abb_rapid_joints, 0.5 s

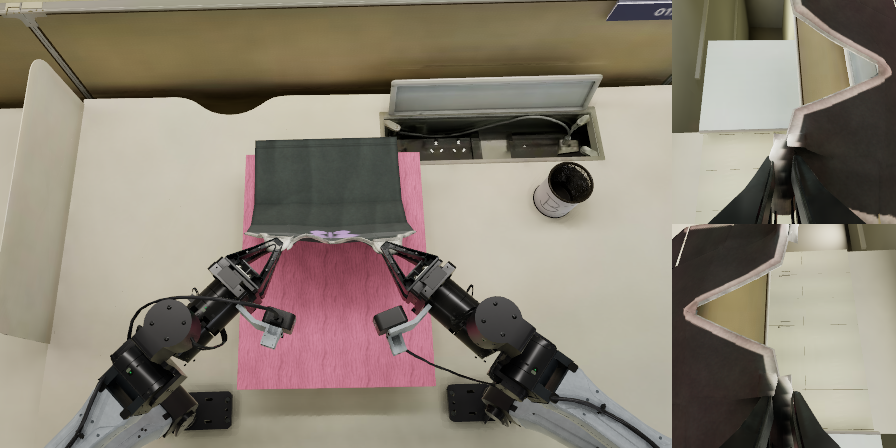R joints 51 45 48 -6 6 -88, 213 -76 367, 71 70 -6, 6 3 100, 11. L joints -45 44 49 -7 -1 89, 220 91 375, 71 -70 -5, -5 2 -100, 11. Camera 9 8 1126, 31 -1 -95, -3 -100 0
T_ROB_R: MoveAbsJ [51.0,44.9,47.8,-6.1,6.1,-88.4], vmax, fine, tool0;
T_ROB_R: g_MoveTo 11.3;
T_ROB_L: MoveAbsJ [-45.4,44.2,48.7,-7.5,-0.8,88.7], vmax, fine, tool0;
T_ROB_L: g_MoveTo 11.4;

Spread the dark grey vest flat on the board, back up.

T_ROB_R: MoveAbsJ [110.3,36.5,28.8,-21.3,67.7,-54.3], vmax, fine, tool0;
T_ROB_R: g_MoveTo 0.0;
T_ROB_L: MoveAbsJ [-110.0,30.5,27.5,-23.6,-66.2,56.7], vmax, fine, tool0;
T_ROB_L: g_MoveTo 0.0;
